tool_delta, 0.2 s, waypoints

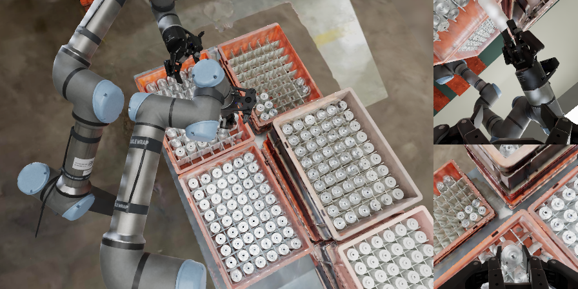R 60 947 397, 27 96 3, -23 9 -97, 35. L -85 839 495, 35 -6 -94, 69 -66 30, 88. Camera 1265, 0 95 30, 100 0 0

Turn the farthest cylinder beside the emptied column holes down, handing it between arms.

R499495509493504498465 L500500500
